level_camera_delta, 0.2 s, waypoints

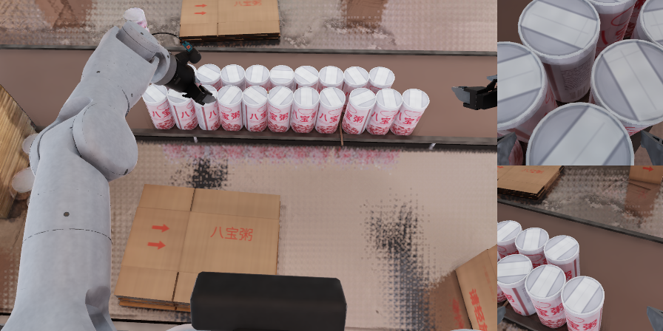R 430 577 528, -28 57 77, 94 2 33, 82. L -136 731 660, 45 83 34, 59 0 -81, 76. Camera 880, -3 86 51, 100 3 0

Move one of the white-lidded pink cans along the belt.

L501513500500500500495
